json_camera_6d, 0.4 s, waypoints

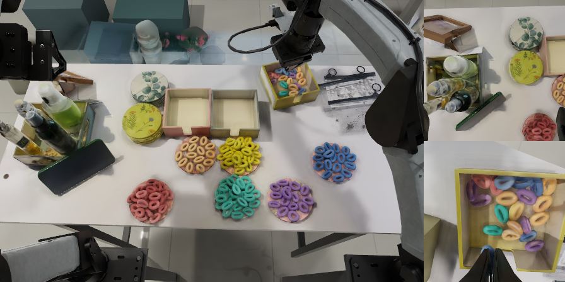R 183 -180 719, -1 34 94, 95 -29 12, 5. L -282 -119 457, 4 -6 100, 100 3 -4, 98. Camera 679, -2 -43 -90
{"right": {"position": [0.183, -0.180, 0.719], "rotation": [-0.317, -0.894, 0.318, 0.948, -0.294, 0.119], "gripper": 0.005}, "left": {"position": [-0.282, -0.119, 0.457], "rotation": [0.025, -0.998, -0.066, 0.999, 0.028, -0.042], "gripper": 0.098}}

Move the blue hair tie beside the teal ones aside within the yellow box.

{"right": {"position": [0.198, -0.185, 0.729], "rotation": [-0.510, -0.813, 0.281, 0.860, -0.478, 0.176], "gripper": 0.000}, "left": {"position": [-0.282, -0.119, 0.457], "rotation": [0.025, -0.997, -0.067, 0.999, 0.028, -0.042], "gripper": 0.098}}
